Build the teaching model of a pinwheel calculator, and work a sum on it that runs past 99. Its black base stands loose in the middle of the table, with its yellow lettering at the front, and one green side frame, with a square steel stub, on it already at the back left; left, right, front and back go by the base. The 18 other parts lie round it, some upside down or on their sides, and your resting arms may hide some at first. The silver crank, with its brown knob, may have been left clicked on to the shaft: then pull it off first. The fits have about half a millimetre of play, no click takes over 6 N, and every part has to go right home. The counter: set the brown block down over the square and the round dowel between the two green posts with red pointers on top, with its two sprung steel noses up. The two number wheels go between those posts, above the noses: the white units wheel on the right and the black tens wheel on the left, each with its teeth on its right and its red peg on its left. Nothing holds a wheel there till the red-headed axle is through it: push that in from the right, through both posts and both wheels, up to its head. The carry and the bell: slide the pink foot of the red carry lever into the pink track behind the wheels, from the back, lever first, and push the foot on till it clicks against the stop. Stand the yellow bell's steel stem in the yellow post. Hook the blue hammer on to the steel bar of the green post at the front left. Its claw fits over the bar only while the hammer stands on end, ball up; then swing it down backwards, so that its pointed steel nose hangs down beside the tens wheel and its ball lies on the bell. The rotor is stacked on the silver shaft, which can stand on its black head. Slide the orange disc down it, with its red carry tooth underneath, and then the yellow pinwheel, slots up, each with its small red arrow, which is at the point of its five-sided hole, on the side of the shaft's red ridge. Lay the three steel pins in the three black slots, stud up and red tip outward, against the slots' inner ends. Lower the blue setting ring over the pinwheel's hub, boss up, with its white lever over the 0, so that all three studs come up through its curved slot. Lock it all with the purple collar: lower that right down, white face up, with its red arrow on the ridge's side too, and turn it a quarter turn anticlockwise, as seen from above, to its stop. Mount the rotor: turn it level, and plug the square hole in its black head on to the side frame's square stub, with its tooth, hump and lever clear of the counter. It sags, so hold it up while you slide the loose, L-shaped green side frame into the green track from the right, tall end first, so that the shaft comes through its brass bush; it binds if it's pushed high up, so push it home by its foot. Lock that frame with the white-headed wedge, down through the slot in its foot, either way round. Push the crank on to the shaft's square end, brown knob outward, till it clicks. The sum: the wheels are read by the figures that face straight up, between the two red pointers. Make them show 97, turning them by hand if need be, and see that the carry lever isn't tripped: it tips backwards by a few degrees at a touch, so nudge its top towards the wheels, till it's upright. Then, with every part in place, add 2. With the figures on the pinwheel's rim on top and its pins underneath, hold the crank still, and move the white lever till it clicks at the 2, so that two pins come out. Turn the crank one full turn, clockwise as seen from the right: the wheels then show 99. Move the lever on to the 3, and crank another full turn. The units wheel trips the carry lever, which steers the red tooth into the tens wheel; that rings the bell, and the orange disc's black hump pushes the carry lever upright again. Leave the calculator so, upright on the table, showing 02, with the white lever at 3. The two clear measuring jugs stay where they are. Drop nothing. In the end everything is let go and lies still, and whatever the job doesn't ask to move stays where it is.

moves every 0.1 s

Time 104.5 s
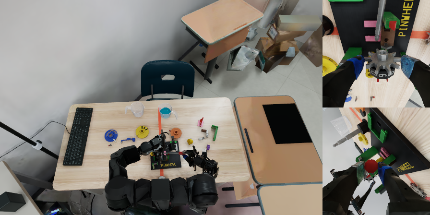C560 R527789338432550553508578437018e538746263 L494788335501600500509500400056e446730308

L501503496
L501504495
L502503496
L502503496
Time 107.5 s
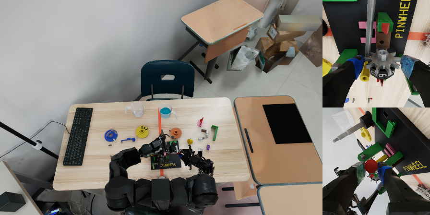C560 R520788339430546554506579439018e535746263 L494791332501600500509500400056e447732306

R499502497
R499502497
R499502497
R499502497
R499501498
R499501498
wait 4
R500500500501503504490
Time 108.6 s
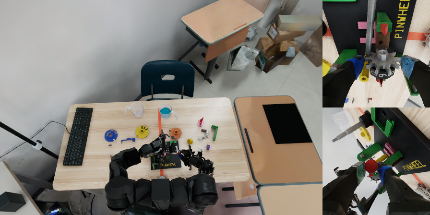C560 R519788338430546554505579439018e535746263 L494791332501600500509500400056e447732306

R500499501502507508490
R499499501501506506490
R499498502501503502490
R498497503
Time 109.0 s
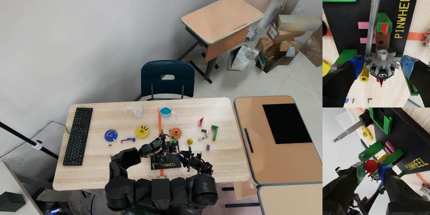C560 R518789337430543557498579438018e533746262 L494791332501600500509500400056e447732306

R498497503
R498497503
R498496503
R498496503
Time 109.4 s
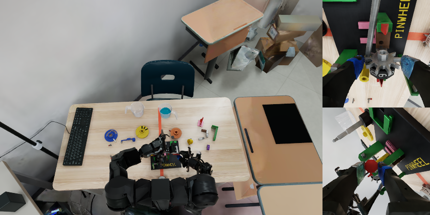C560 R518789337430543557498579438018e532746262 L494791332501600500509500400056e447732306

R498497503
R497497503
R497497503
R497497503
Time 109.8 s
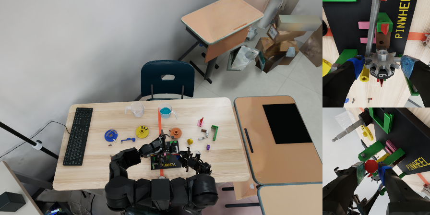C560 R517789337430543557498579438018e531746262 L494791332501600500509500400056e447732306

R497497503
R497497502
R497496502
R497496502
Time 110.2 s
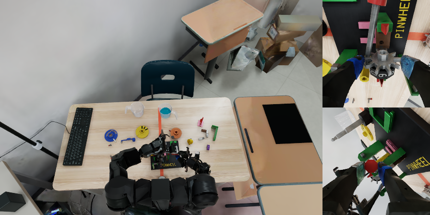C560 R516789337431543558498579438018e530746261 L494791332501600500509500400056e447732306

R497497503
R495497502
R494497502
R493497502e502500497
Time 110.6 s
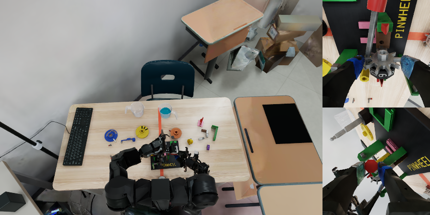C560 R514789337431543558498579439018e530746261 L494791332500600500509500400056e447732306

R493496501e503500497
R493496501
R493496501
R495496500
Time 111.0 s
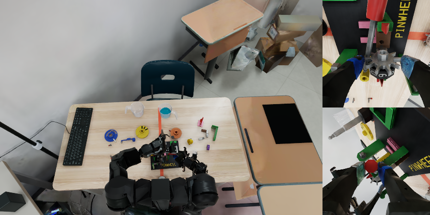C560 R512789338431543558498579439018e530745260 L494791332500600500509500400056e447732306

R497496500
R497497500
R497497501
R497497501
R497496501
R498497501
R498497500
R498497500
R498497500
R497497501501497504490
R496498502501495506490
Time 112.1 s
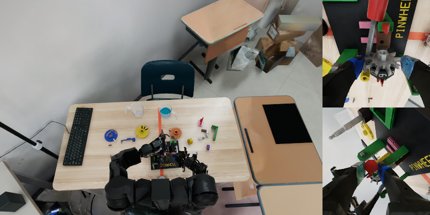C560 R512789337430542558497579439018e530746260 L494791332500600500509500400056e447732306

R496499500501495504490
R495499500501498502490
R494499499
R492499499
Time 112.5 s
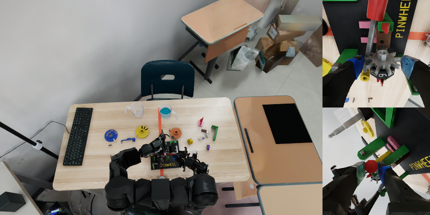C560 R512789338428540557496579439018e531746261 L494791332500600500509500400056e447732306

R492499499
R493499499
R493499499
R493499499
R493499499
R493499499
R493499499
R493499499
R495499499
R498499499500500502490
R499499500
R501499500501501502490
R499498500
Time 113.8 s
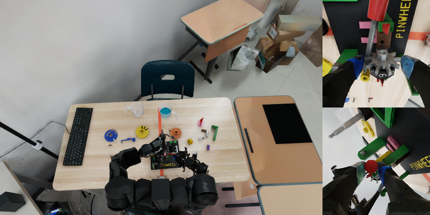C560 R512790337428539557494579439018e531746261 L494791333500600500509500400056e447732306

R498498500
R496498500
R494498501
R492498500
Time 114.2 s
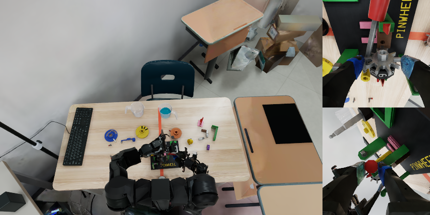C560 R512790337428539558494579439018e531746261 L494791333500600501509501400056e447732306

R490499499
R491499500
R491499500
R492499500
R492499500
R492498500
R492498500
R492499500
R492499499
R494499500
R496499500500499500490
R498498501
R500499501501500499490
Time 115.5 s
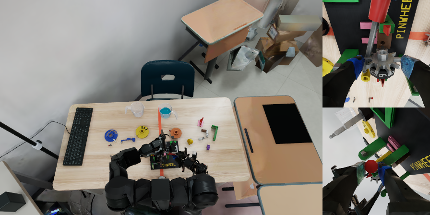C560 R512790337429539559493579439018e530746261 L494791333500600501509501400056e447732306

R501499500
R502499500
R500499501
R499499501
R497499501
R495499501
R492499500
R490499500
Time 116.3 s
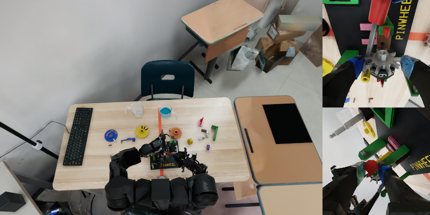C560 R511789337429539559493579440018e530746260 L494791333501600501509501400056e447732306

R491500500
R493500500
R494499500
R494499500
R494500500
R494500500
R494499500
R494499500
R494500500
R496499500
R497499500500498501490
R498499500500497502490
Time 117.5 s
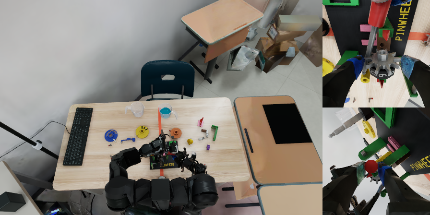C560 R511789337429539559494580440018e529746260 L494791333500600501509501400056e447732306

R499498500501497502490
R498498500
R496498500
R495498500
R494498500
R492498500
R490498500
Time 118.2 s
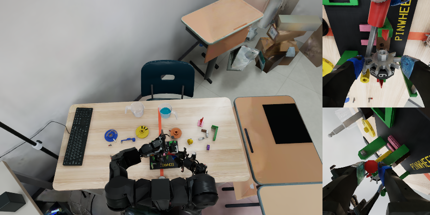C560 R511790337428538558493579440018e530746261 L494791333500600500509500400056e447732306

R488499499
R487499499
R489498499
R490498498
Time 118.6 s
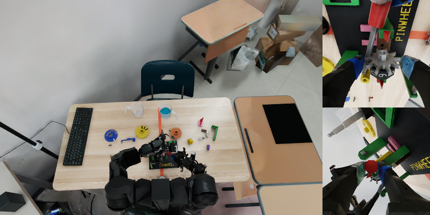C560 R510790338429538559493580440018e529746261 L493791333500600501509501400056e446732306

R490498498
R491498498
R491499498
R491499498
R491498499
R491498499
R497498500500499501490
R504499502500500500490
R510498501
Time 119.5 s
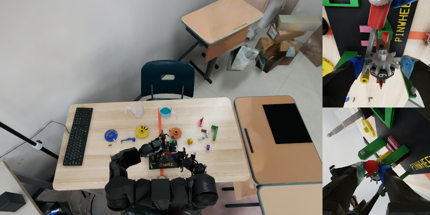C560 R510790337429539558493579439018e529746261 L494791333500600500509500400056e447732306

R515498502
R519498501 L498500501
R520498501 L494500502
R521499500 L494501501
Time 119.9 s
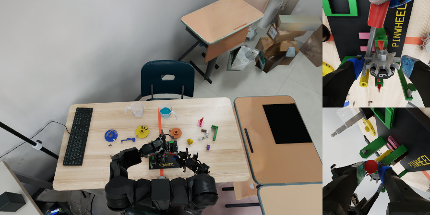C560 R513789337427537557493579440018e532746261 L497790332505600500508500400056e447732306

R523499500 L493501502
R526500500500503498490 L491502502501499503490
R528501500500503497490e506501503 L488503502501499505490
R530502501501504496490e506501504 L484504503501498506490
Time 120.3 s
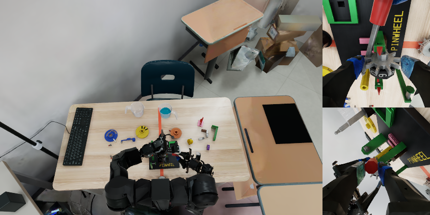C560 R518787335424534555491579440018e534746262 L499789332508600501506500400056e447732306

R533503503500505495490 L483504503501498506490
R532503503500504495490 L486504501500498505490
R528503502500503496490 L501501498
R526504501500503496490 L506499499
